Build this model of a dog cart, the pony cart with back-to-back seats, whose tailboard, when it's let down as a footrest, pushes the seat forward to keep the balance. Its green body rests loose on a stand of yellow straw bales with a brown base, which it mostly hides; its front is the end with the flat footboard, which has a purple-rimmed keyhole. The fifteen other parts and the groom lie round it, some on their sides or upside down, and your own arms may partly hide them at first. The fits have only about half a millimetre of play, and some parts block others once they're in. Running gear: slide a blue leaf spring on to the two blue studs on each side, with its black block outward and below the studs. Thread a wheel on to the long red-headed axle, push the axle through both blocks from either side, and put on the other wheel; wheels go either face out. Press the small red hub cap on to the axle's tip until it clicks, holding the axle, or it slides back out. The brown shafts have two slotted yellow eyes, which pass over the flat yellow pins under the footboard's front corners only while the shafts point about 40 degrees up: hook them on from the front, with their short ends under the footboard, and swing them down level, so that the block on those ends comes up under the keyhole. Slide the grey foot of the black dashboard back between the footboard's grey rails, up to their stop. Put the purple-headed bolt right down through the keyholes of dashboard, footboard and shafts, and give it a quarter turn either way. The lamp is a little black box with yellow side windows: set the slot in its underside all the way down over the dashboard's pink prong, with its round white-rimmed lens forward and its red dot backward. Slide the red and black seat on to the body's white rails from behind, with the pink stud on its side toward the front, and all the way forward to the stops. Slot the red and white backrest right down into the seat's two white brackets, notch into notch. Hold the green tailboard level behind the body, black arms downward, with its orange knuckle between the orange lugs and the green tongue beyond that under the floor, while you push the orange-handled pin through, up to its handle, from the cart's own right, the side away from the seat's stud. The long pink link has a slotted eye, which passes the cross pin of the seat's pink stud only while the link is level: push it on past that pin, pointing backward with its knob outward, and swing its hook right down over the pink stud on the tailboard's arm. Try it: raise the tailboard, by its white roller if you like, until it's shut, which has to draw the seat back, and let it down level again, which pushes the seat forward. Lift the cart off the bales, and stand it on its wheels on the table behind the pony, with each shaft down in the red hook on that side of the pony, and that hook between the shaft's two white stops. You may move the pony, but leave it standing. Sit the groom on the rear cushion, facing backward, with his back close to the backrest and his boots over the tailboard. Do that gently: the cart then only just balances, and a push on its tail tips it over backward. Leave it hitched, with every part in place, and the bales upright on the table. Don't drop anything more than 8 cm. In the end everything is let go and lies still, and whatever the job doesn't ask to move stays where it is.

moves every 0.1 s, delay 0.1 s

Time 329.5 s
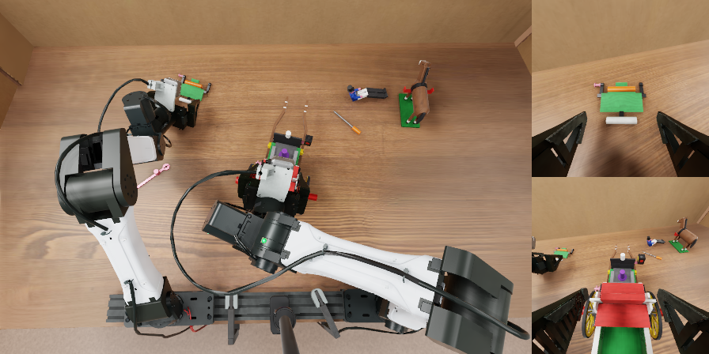C571 R504648307520544588598500478091 L439686377530542586594501466092

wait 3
L502504505
L504508510501500499500
L505511514
L506511517
